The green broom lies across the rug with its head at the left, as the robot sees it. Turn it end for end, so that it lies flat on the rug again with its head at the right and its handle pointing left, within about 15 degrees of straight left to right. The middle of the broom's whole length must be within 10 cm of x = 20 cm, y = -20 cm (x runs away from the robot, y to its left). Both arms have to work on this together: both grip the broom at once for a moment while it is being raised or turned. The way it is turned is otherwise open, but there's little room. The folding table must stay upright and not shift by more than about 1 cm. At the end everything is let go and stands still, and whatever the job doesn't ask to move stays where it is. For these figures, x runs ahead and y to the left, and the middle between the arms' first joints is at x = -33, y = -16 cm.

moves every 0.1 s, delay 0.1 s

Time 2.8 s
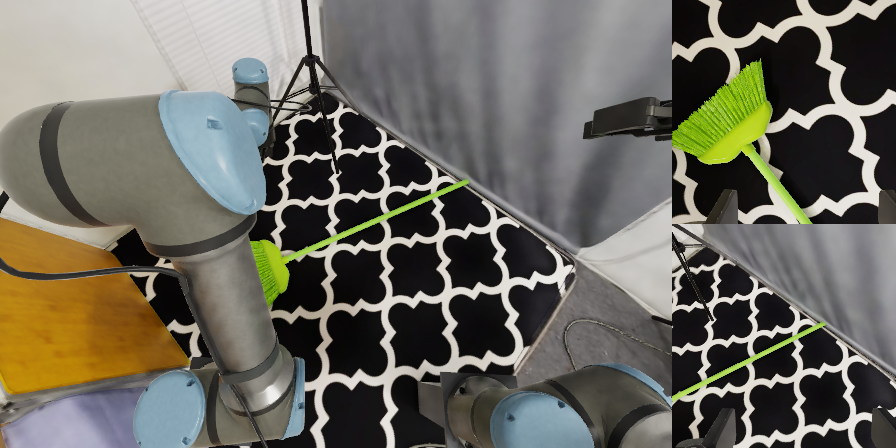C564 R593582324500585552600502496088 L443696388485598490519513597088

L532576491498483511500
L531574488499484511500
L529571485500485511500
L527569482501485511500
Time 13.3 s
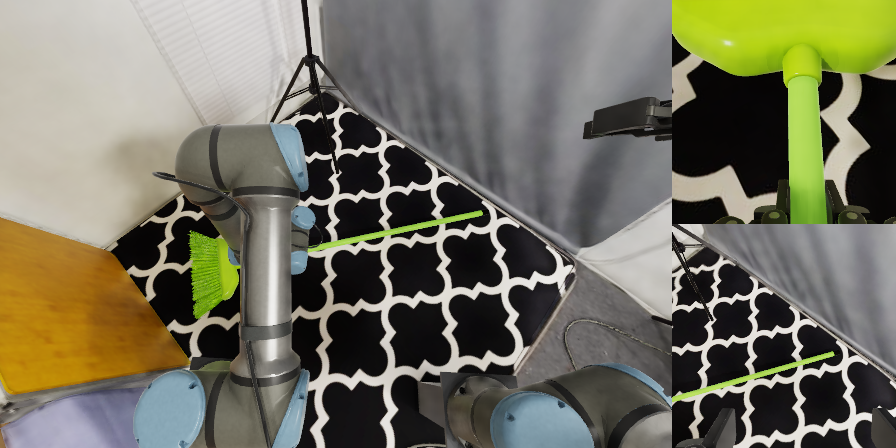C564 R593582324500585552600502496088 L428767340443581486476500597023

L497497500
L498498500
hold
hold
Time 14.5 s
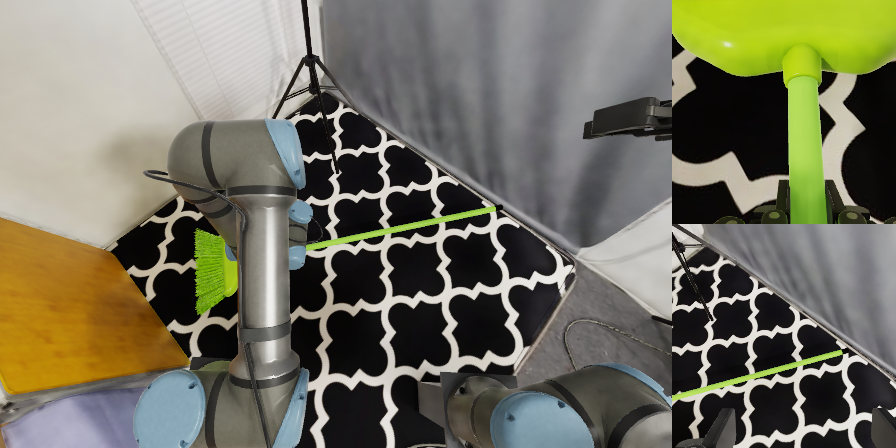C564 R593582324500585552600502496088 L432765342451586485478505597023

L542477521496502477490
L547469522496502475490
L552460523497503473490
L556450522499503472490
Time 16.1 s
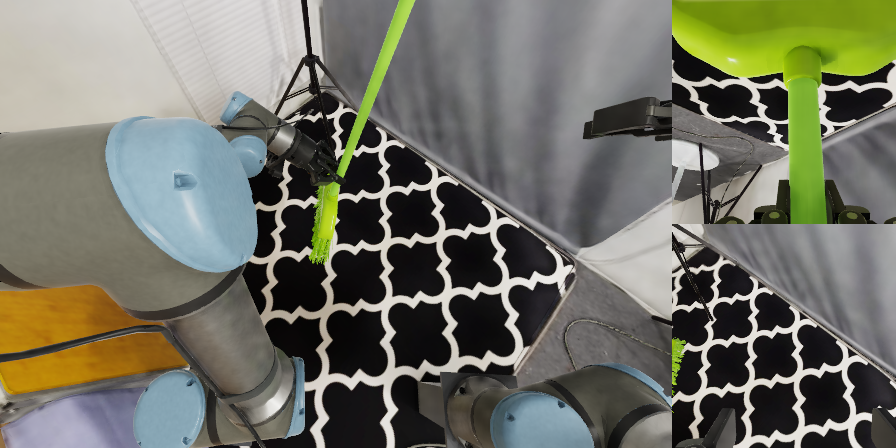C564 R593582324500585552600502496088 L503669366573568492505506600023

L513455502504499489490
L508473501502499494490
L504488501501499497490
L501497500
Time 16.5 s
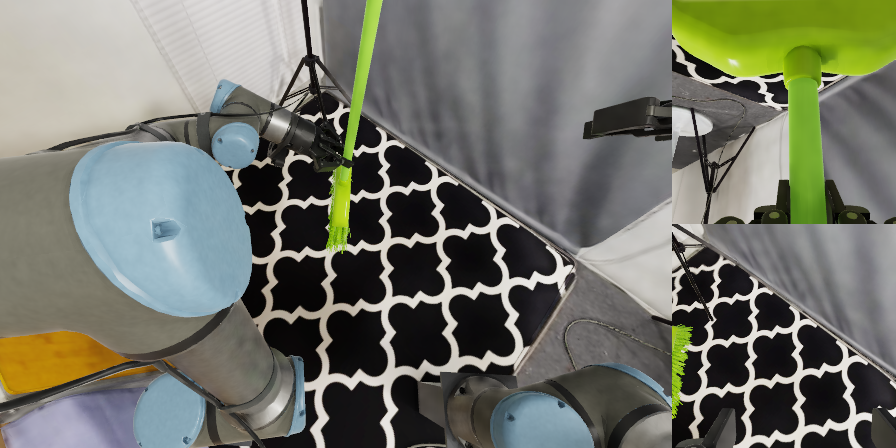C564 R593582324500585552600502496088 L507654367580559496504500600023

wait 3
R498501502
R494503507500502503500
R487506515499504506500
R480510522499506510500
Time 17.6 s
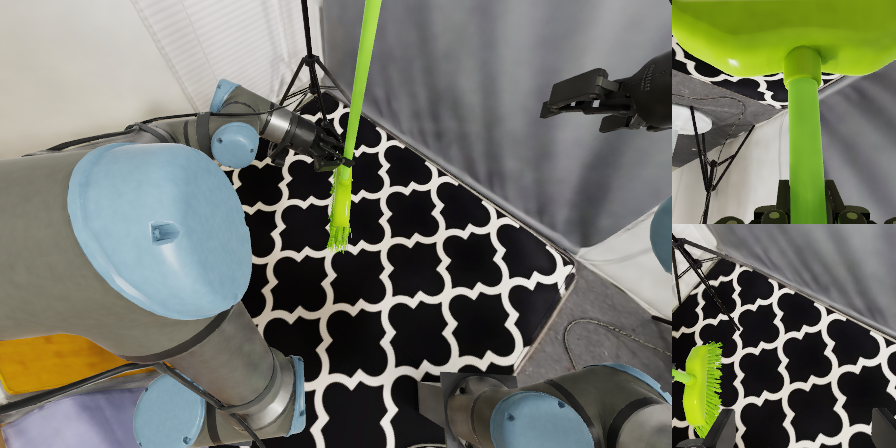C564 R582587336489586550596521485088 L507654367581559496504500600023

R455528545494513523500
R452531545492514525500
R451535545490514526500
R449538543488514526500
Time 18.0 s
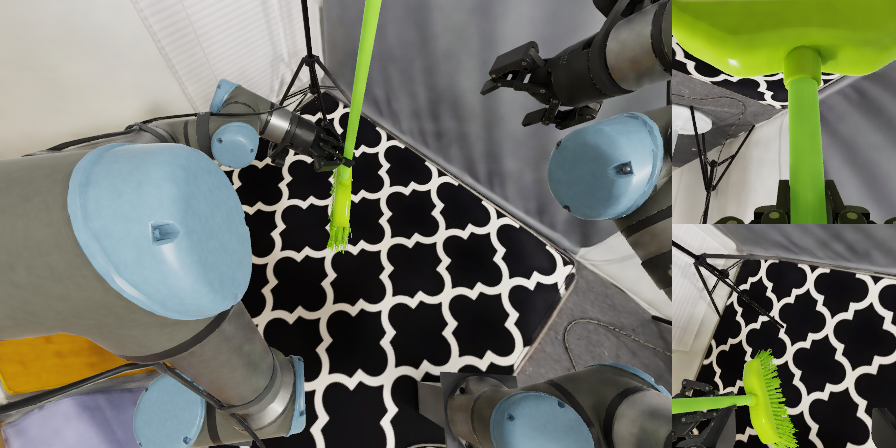C564 R564597353472584546582546466088 L507654367581559496504500600023

R449541541487515526500
R449544537485515527500
R450546533483514527500
R452547528481513527500
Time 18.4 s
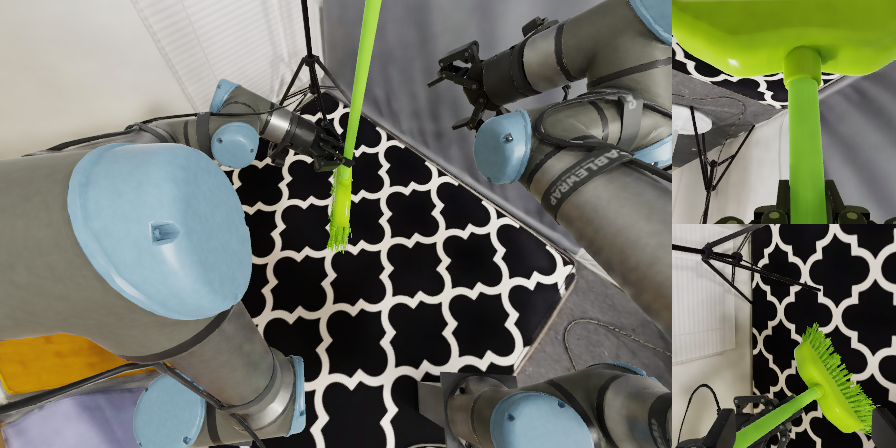C564 R545612367452578539554562443088 L507654367581559496504500600023

R456547522479512526500
R459548516478511525500
R462547510478510523500
R466547505477509521500
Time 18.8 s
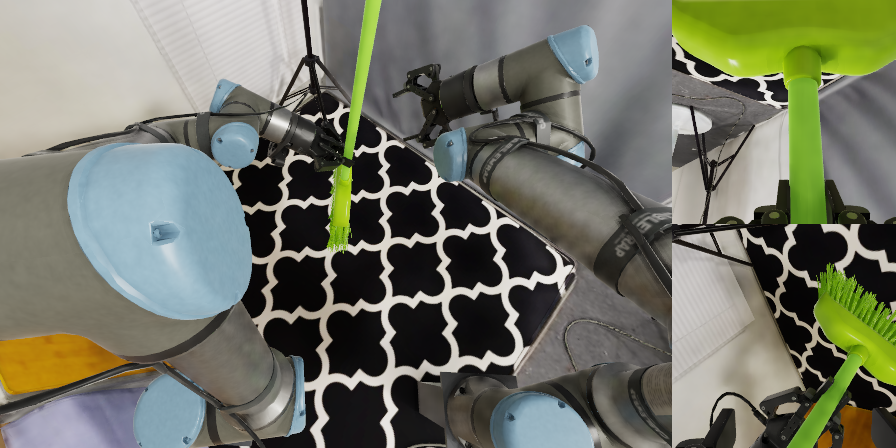C564 R529629375432568528524556421088 L507654367581559496504500600023

R469544500477508520500
R474542495477506519500
R478539491478505517500
R482536489480504515500
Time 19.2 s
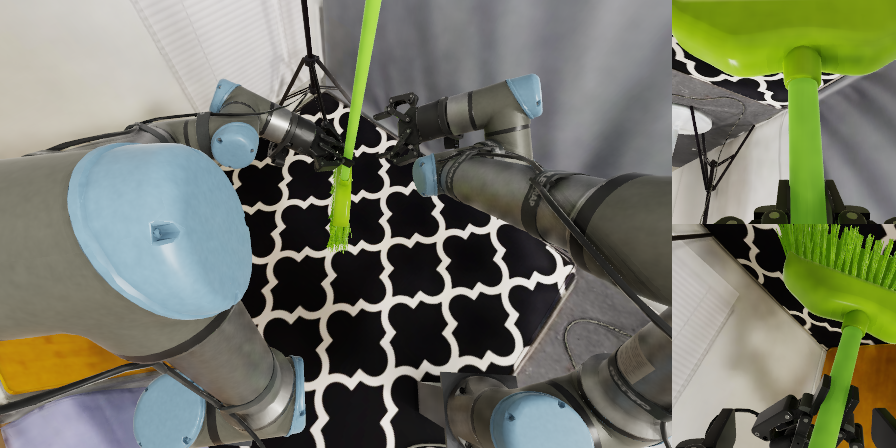C564 R518645375419556517504534406088 L507654367581559496504500600023

R485532488481503513500
R488528487483502511500
R491523487485501509500
R493518489488501507500
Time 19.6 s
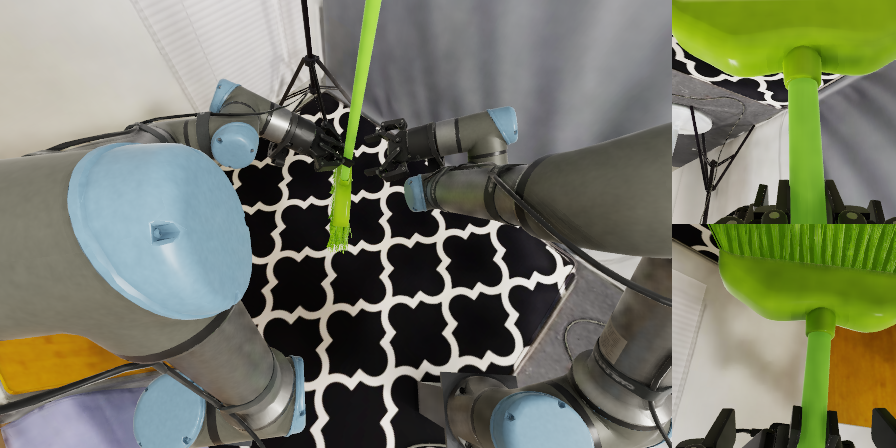C564 R512656370411545508497511401088 L507654367581559496504500600023

R495514491491500505500
R497509494495500503500
R499505497
R500502499
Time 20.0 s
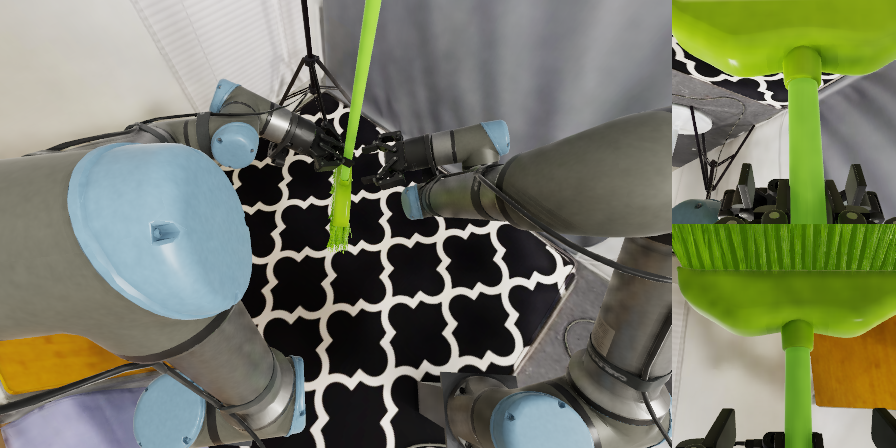C564 R511660367408540504496500400088 L507654367581559496504500600023

hold
hold
hold
R495503500499500500489
R489506500499500499489
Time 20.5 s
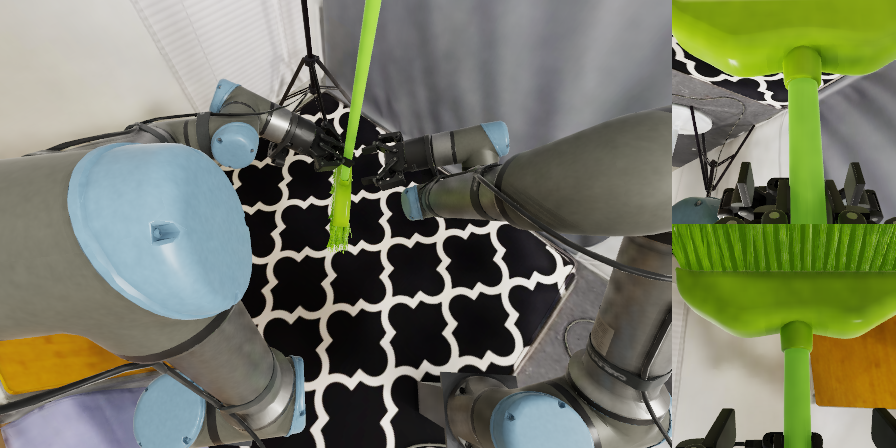C564 R511661367408540504496500400088 L507654367581559496504500600023

R487506501500500499490
R487505501500500499489
R487505501500500500489
R488505501500500500490
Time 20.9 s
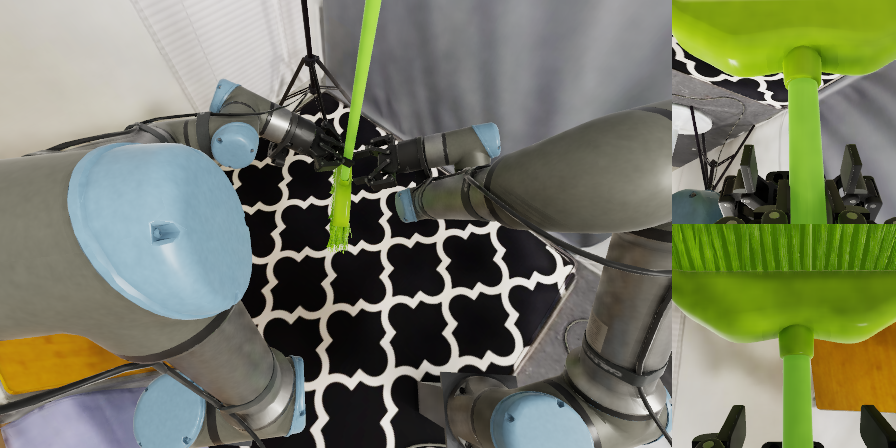C564 R506663367409541504496499400071 L507654367581559496504500600023

R488506501500500500489
R487506501500500500489
R488505501500500500490
R491503501500500500489
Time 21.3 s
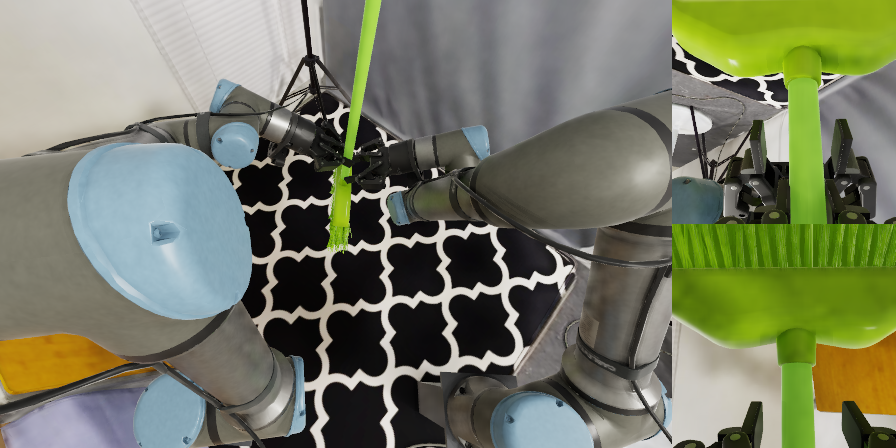C564 R502665367409541503496499400055 L507654367581559496504500600023

R493502501500500500489
R495502501500500500460
R498501501500500500460
R500500500500500500460
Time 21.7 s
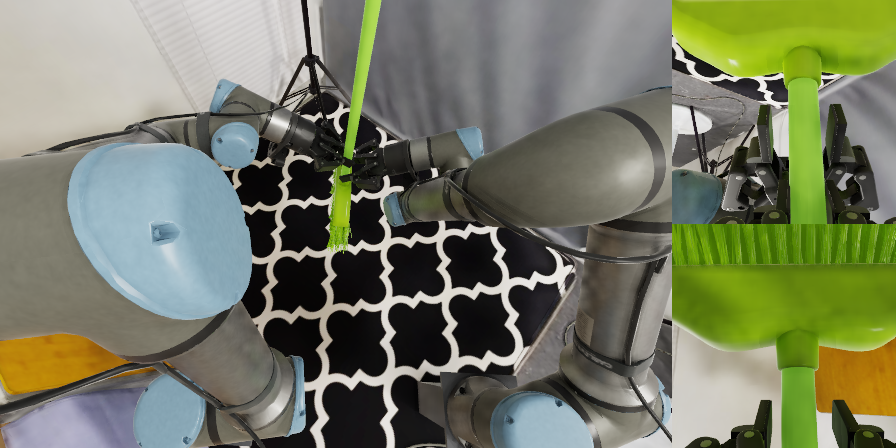C564 R500666367409541504496499400027 L507654367581559496504501600023

R500500500500500500473
R499500499500500500477
R499500499500500500477
R499500499500500500477
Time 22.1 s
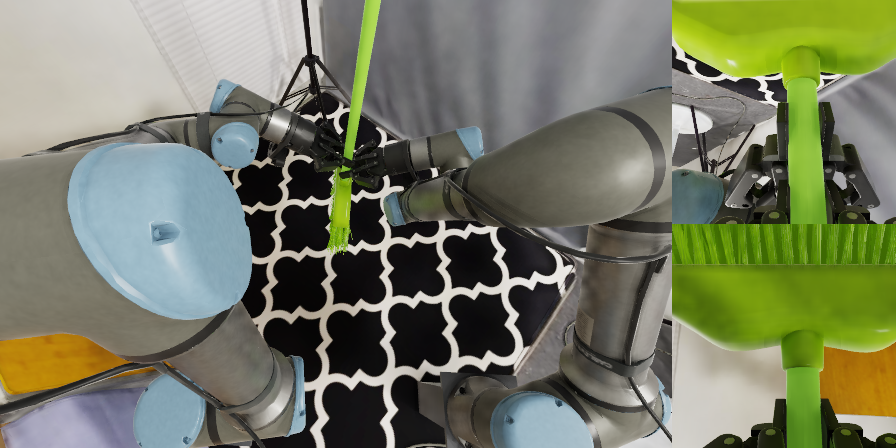C564 R500666368409541504495499400023 L507654367581559496504501600023

hold
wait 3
R500498499500500498490 L500497501501500498490
R500496499500500497490 L499495501500500497490
R501492499500500494490 L499491501500500494490
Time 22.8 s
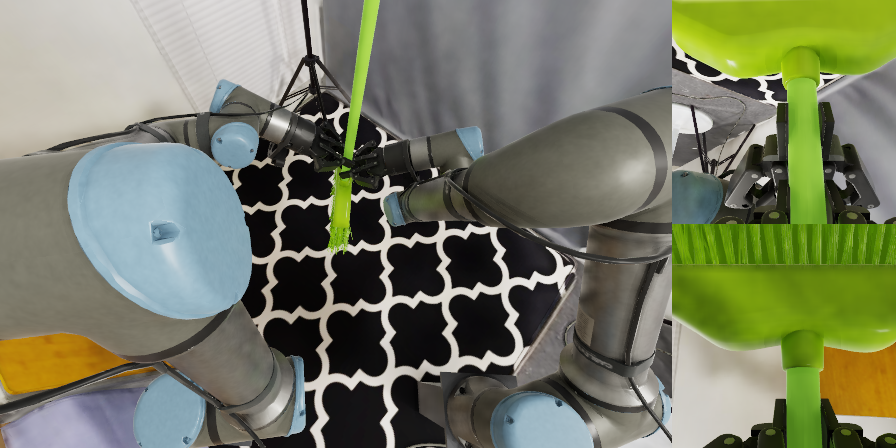C564 R500665368410543504495499400023 L507654367582557496504501600023

R501490499500499493490 L499488501500500493490
R501489500500500492490 L499486501500500492490
R501489500500500492490 L499487501500500492490
R501488500500500492490 L499487501500500492490
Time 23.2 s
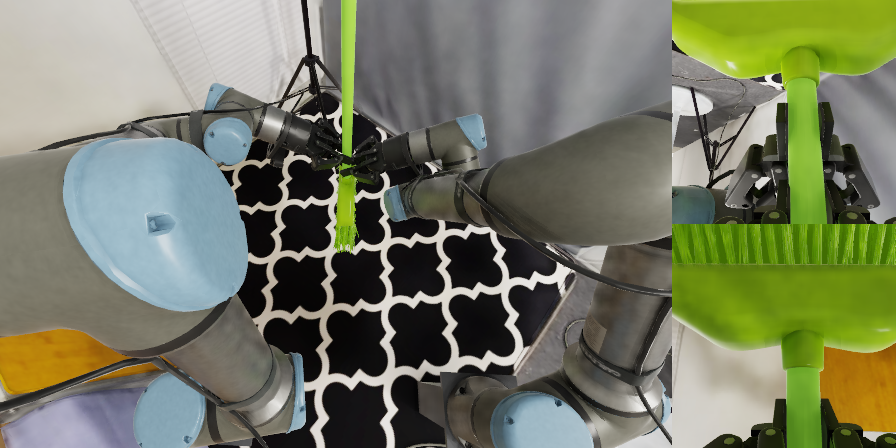C564 R501662367414551504495499400023 L506650367587550496504501600023

R502488500500500492490 L499487501500500491490
R501489500500500493490 L499487501500500492490
R501489500500500493490 L499488502500500492490
R501491500500500493490 L499489502500500494490
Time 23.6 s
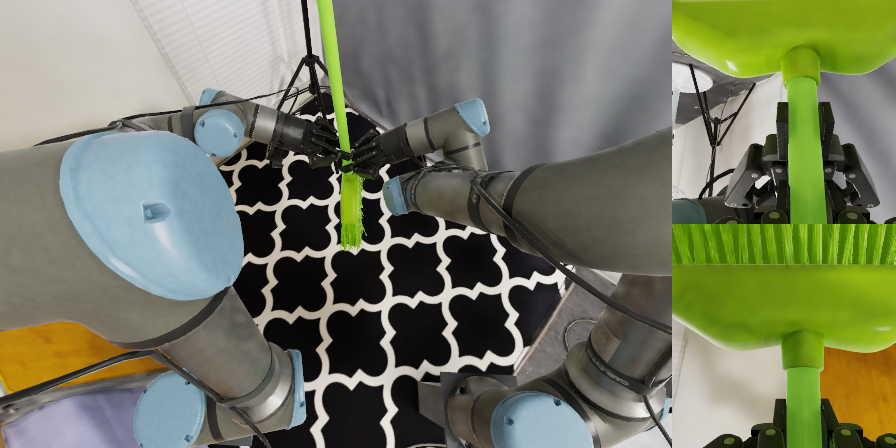C564 R502659367419559503495499400023 L506645367591540496504501600023

R501492500500500494490 L499491501500500494490
R500495500500499497490 L499494501501500497540
R499497500 L500497501501500499540
L500499501500500500540
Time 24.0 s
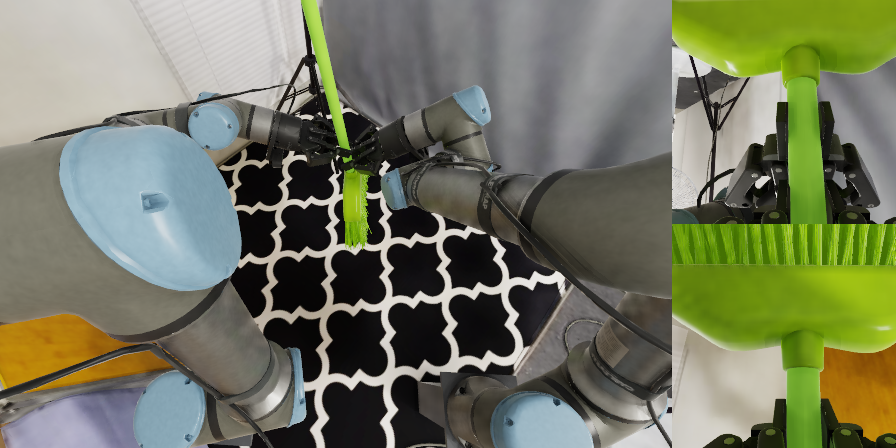C564 R502657367423563503496499400023 L506643367593536496505501600027

L500499500500500500540
L500499500500500500535
L500500500500500500522
L500500500500500500510
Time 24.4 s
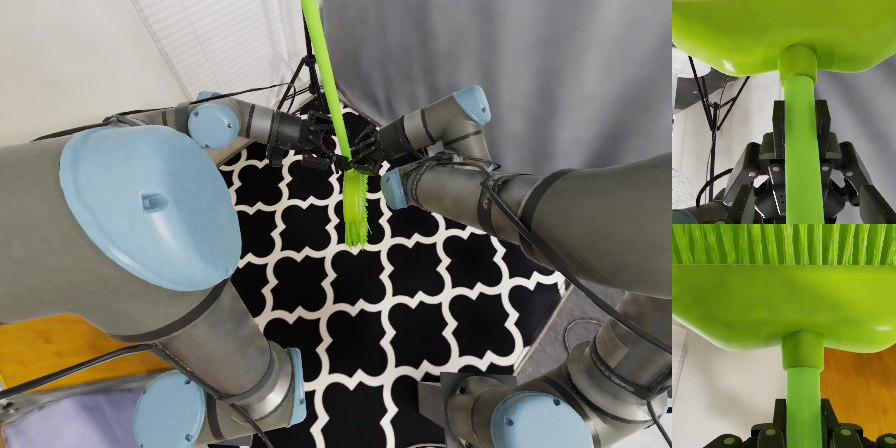C564 R502657367423563503496499400023 L506643367593536496504500600074

hold
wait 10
L491495499501500502500
L468481498502500507500
L436462491504499513500
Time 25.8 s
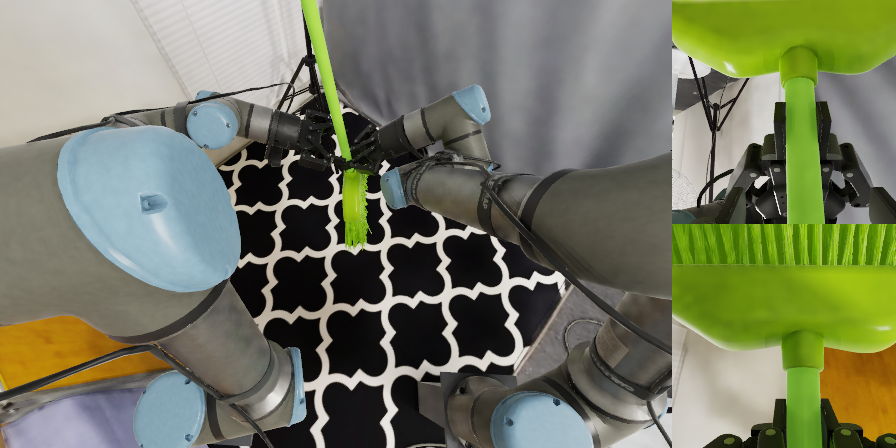C564 R502657367422563503496499400023 L503642367593537496504500600079

L409444479505499518500
L396433459504499522500
L396428439502500524500
L408431422500500523500
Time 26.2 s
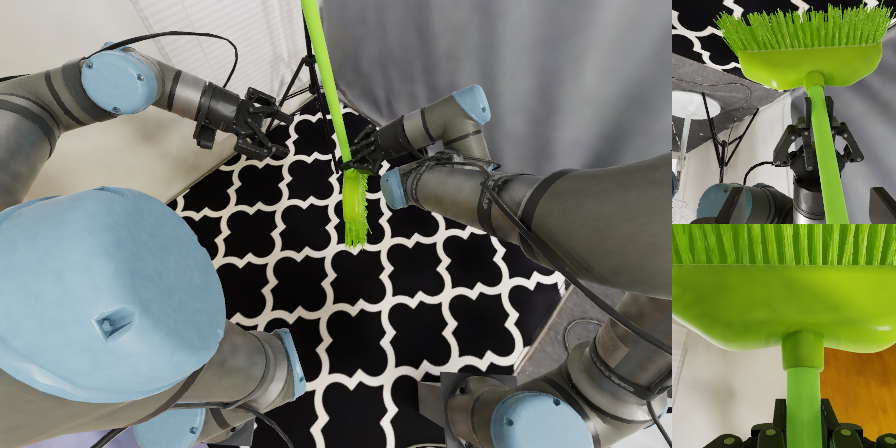C564 R502657367422563503496499400023 L471622357581558499504497600079

L427439417499500520500
L450453426498500516500
L472470450498500511500
L489487477499500505500
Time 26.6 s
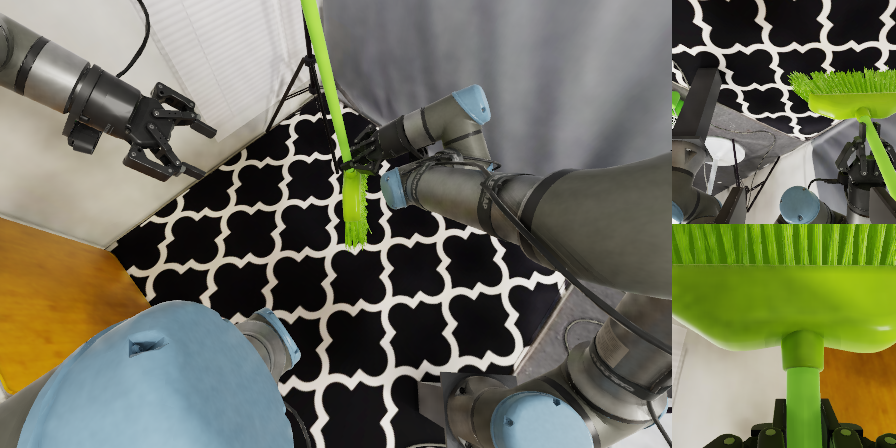C564 R502657367422563503496499400023 L446601329565576498504500600079

L498496494
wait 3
R502505502500501499490
R508521507500502495490
R518546515500504490490
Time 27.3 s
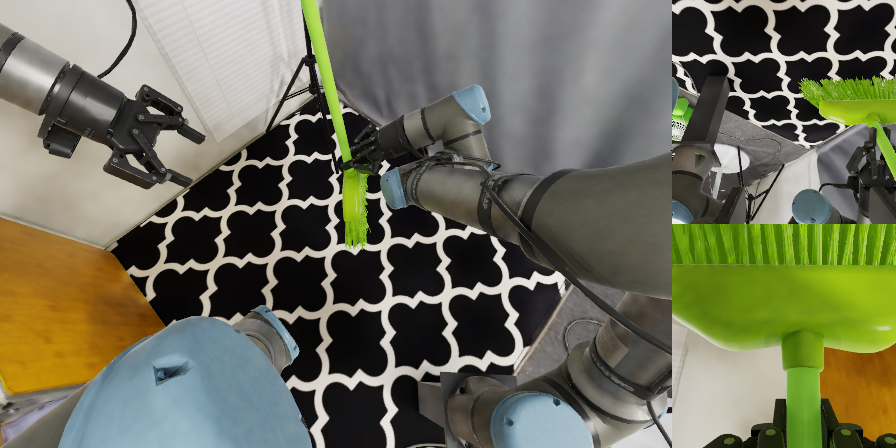C564 R502658368423564504495500400023 L445599325563578497504500600079

R530572521500506484490
R543590524500507479490
R555604523499507475490
R567615519499506472490
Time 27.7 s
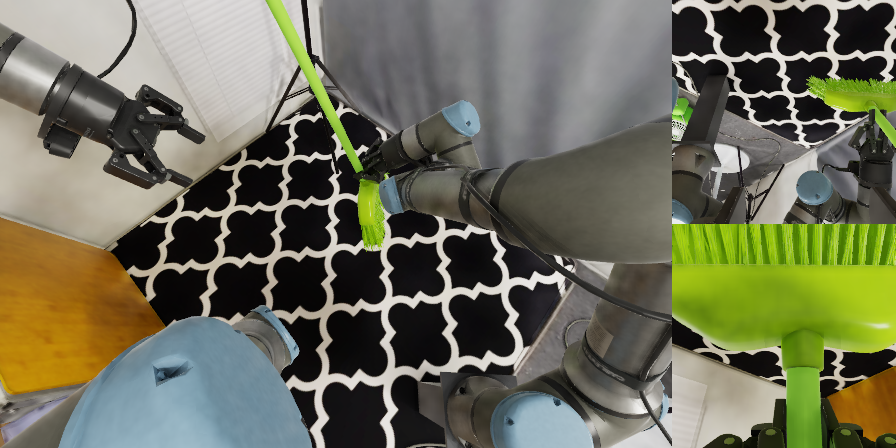C564 R513683376438578509488502401023 L445599325563578497504500600079

R579622511498506469490
R589622502497504466490
R597617493496503465490
R601609483495501465490
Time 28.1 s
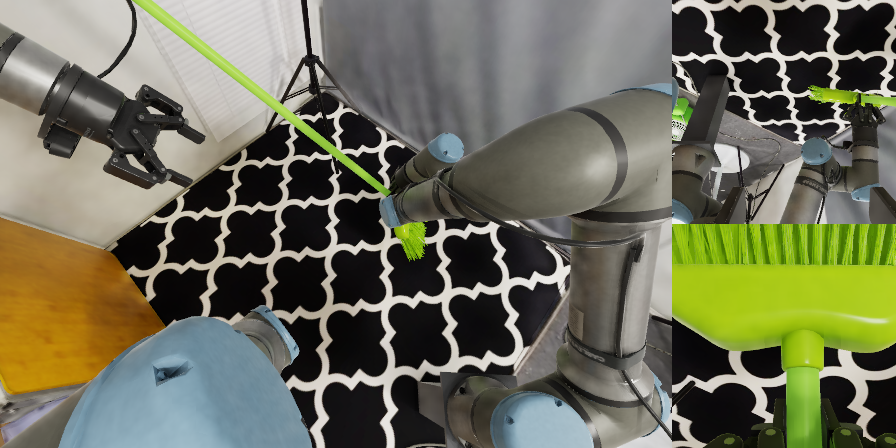C564 R543726380475596511483506402023 L445599325563578497504500600079

R602599474494499466490
R599586467493498467490
R593572464493496468490
R585558463493496471490
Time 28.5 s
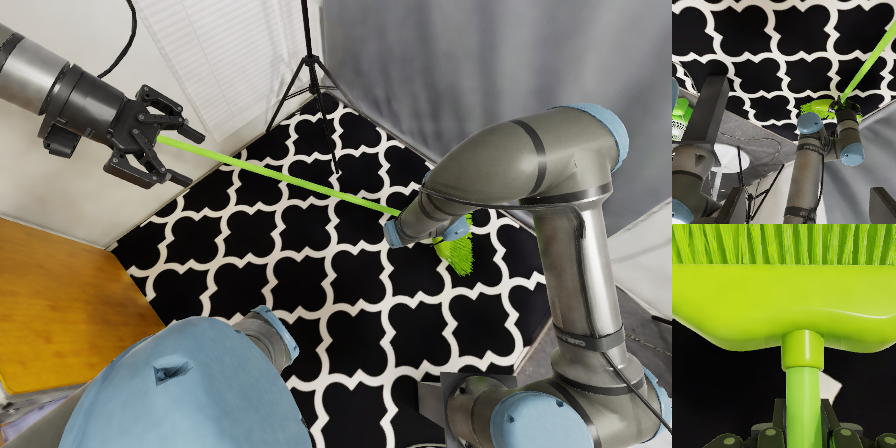C564 R579761372518598504488507401023 L445599325563578497504500600079

R573545464493495475490
R560534468494496480490
R544523474495497485490
R527514483496498491490
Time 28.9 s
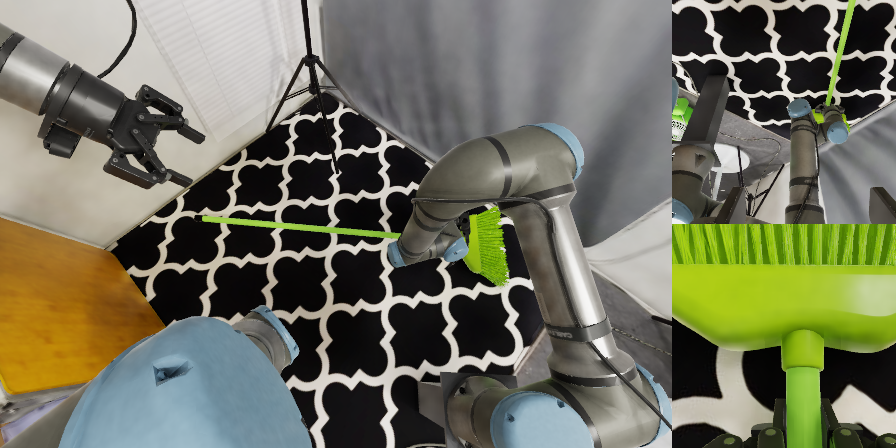C564 R606777359548587499495502400023 L445599325563578497504500600079

R512507491498499496490
R504503496
R502502497
R502502497
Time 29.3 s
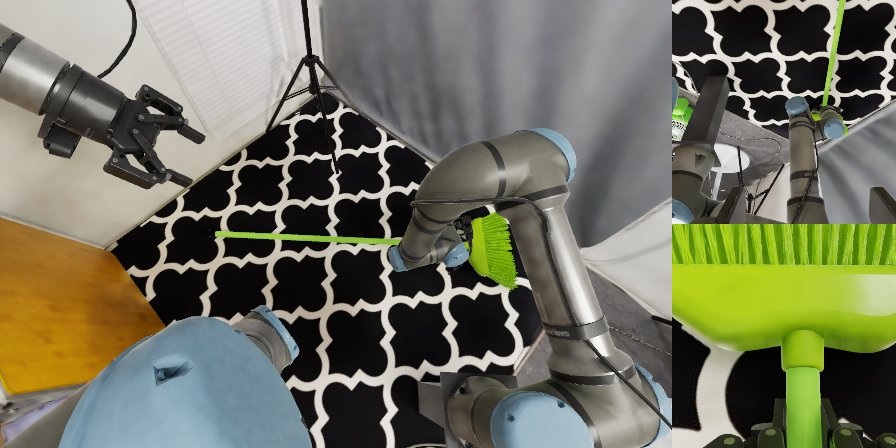C564 R609778358551586499496501400023 L445599325563578497504500600079

R502502497
R502502497
R502502496
R502502496
R502501497
R502501498
R502501498
hold
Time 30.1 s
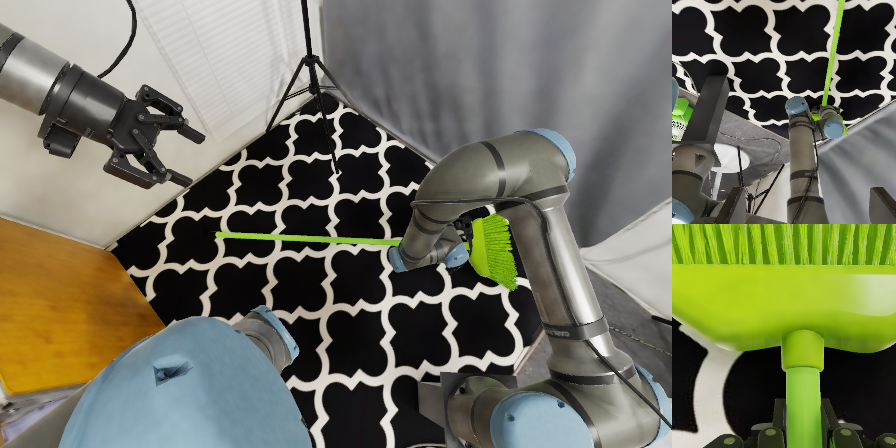C564 R609779357551586498496500400023 L445599325563578497504500600079

hold
hold
R500506500
R500512500
R500511500
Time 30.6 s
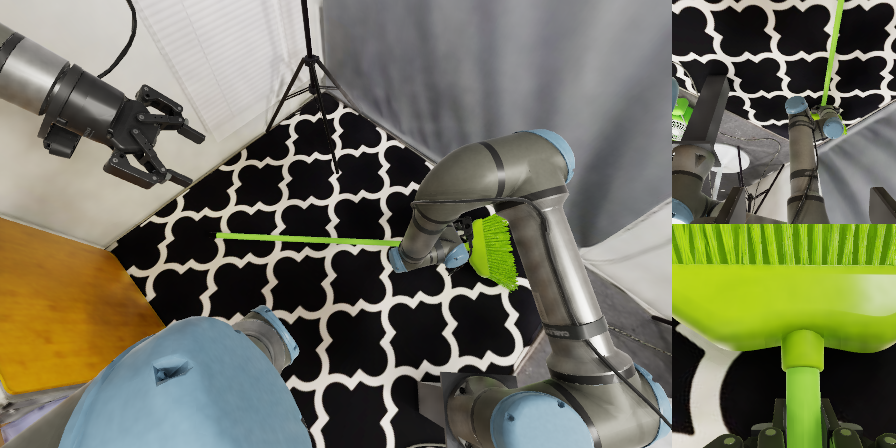C564 R610780357552586498496500400023 L445599325563578497504500600079

R500511500
R500511500
R500511500
R500510500
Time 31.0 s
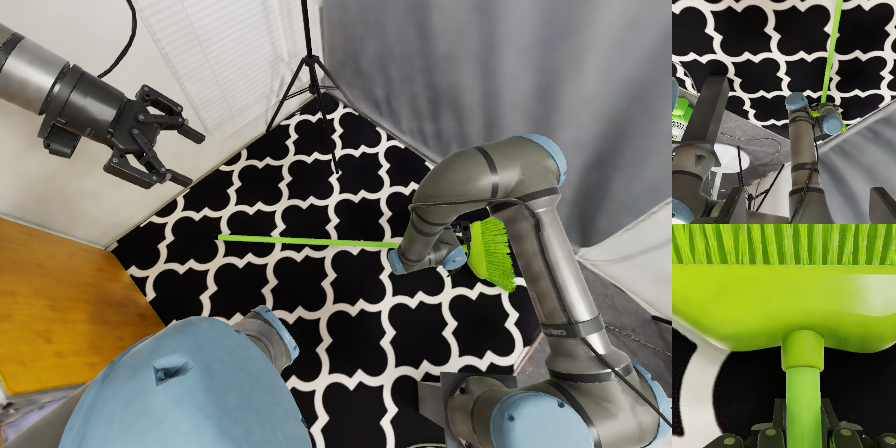C564 R610784357552586498496500400023 L445599325563578497504500600079

R500510501
R500509501
R500506501
R500504500
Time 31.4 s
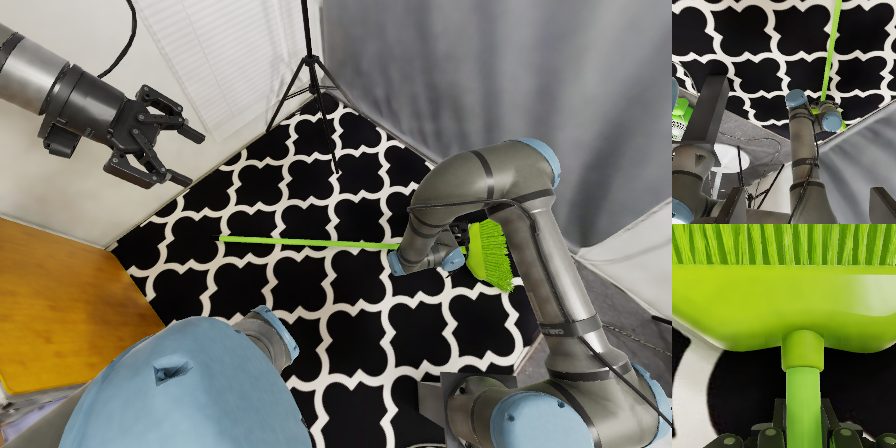C564 R610788357552586498496500400023 L445599325563578497504500600079

R500502500499501500521
R500501500499501500521
R500500501500500500521
R499499502501500500513
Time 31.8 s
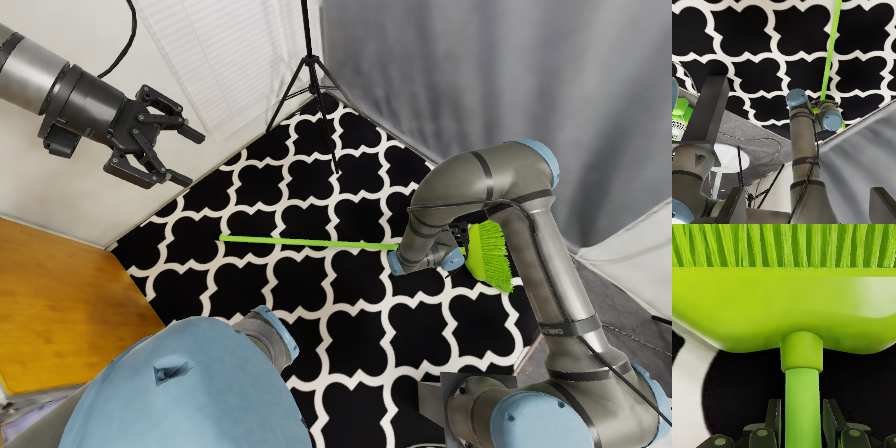C564 R610789357552586497495499400037 L445599325563578497504500600079

hold
hold
hold
hold
